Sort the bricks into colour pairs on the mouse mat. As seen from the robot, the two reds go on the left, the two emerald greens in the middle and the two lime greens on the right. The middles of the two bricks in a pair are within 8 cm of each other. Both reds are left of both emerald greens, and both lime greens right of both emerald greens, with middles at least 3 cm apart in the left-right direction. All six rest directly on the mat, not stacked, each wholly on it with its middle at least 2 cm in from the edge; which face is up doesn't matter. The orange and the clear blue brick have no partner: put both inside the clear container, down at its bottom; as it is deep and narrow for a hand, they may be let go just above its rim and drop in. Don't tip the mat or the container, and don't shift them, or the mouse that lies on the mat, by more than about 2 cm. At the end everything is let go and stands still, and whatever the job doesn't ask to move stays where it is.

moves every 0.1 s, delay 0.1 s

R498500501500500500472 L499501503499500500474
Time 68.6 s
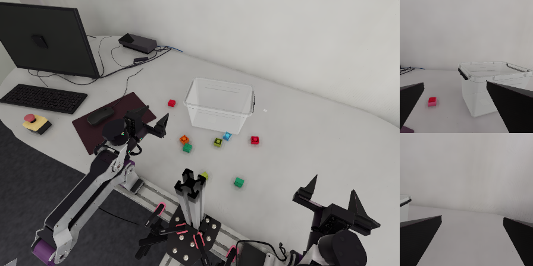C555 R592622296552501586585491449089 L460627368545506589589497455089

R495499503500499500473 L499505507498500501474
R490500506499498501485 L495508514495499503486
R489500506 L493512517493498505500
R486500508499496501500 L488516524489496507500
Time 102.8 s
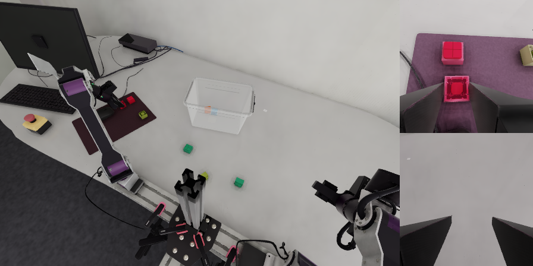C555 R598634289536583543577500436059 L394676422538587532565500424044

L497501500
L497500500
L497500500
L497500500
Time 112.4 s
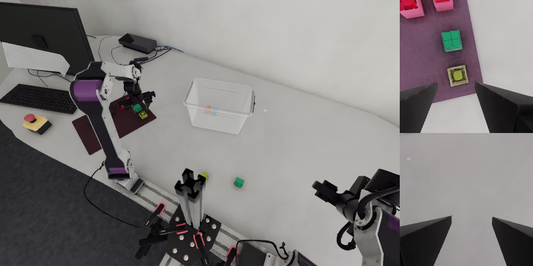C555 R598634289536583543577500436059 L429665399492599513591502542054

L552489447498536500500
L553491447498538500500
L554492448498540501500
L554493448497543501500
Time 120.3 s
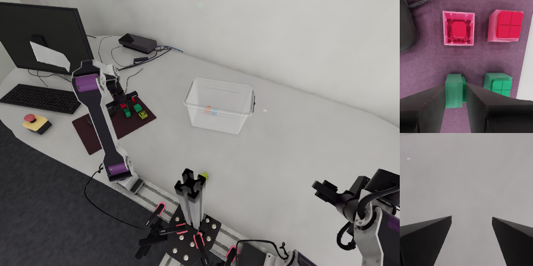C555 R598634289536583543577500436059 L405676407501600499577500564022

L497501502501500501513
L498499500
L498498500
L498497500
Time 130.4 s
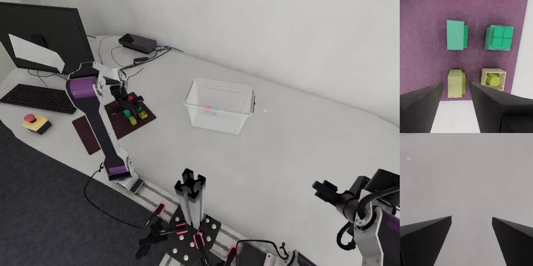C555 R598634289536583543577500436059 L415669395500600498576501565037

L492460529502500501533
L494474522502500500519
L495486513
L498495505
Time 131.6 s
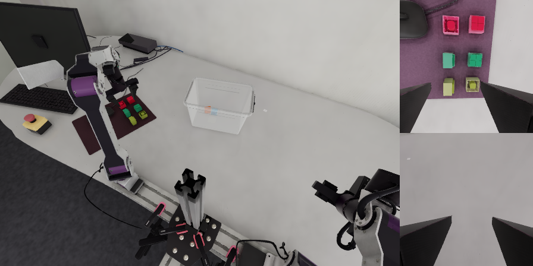C555 R598634289536583543577500436059 L412655405500600501576499565070

hold
hold
hold
hold
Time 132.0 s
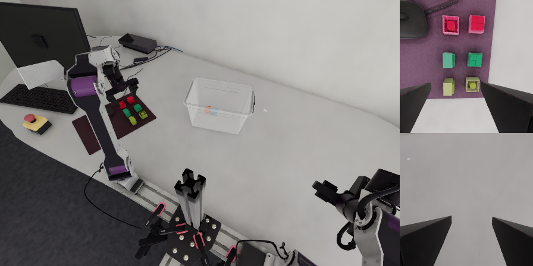C555 R598634289536583543577500436059 L412655405500600501576499565070

hold
hold
hold
hold
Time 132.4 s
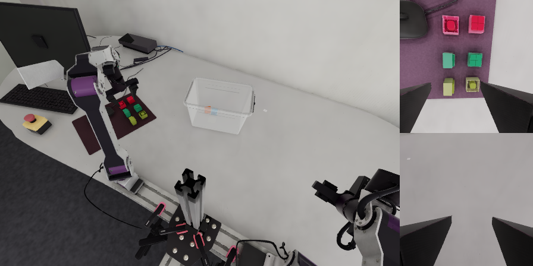C555 R598634289536583543577500436059 L412655405500600501576499565070

done
